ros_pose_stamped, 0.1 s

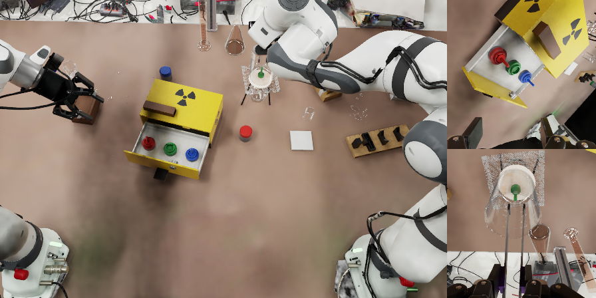R 614 -171 354, 54 3 -84, -4 100 0, 29. L 371 341 272, -14 -75 -64, 54 -60 59, 65. Camera -198 -30 1184, 44 -1 -90, 2 -100 2
right_pose: {position: {x: 0.6138, y: -0.1714, z: 0.3536}, orientation: {x: -0.018, y: 0.960, z: 0.008, w: 0.281}}
right_gripper: {position: 0.0287}
left_pose: {position: {x: 0.3712, y: 0.3413, z: 0.2715}, orientation: {x: 0.876, y: 0.232, z: -0.180, w: 0.382}}
left_gripper: {position: 0.0647}

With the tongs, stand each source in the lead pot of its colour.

right_pose: {position: {x: 0.6195, y: -0.1709, z: 0.3386}, orientation: {x: -0.011, y: 0.957, z: 0.003, w: 0.289}}
right_gripper: {position: 0.0283}
left_gripper: {position: 0.0645}
